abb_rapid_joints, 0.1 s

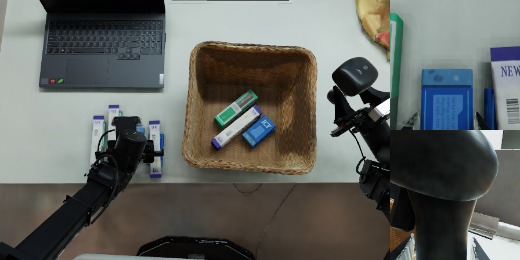R joints -16 111 54 75 -48 13, 496 -295 224, 81 57 17, 58 -82 0, 46. L joints -24 99 53 -15 -14 -22, 374 195 19, 51 2 -86, 6 -100 1, 46. Camera 214 24 914, 23 1 -97, 6 -100 0
T_ROB_R: MoveAbsJ [-15.8,111.0,54.2,74.8,-48.4,12.7], vmax, fine, tool0;
T_ROB_R: g_MoveTo 46.3;
T_ROB_L: MoveAbsJ [-23.6,98.5,53.0,-15.1,-13.6,-21.7], vmax, fine, tool0;
T_ROB_L: g_MoveTo 46.2;

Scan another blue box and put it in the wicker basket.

T_ROB_R: g_MoveTo 0.9;
T_ROB_L: MoveAbsJ [-23.5,98.8,52.9,-15.8,-13.3,-21.3], vmax, fine, tool0;
T_ROB_L: g_MoveTo 36.2;
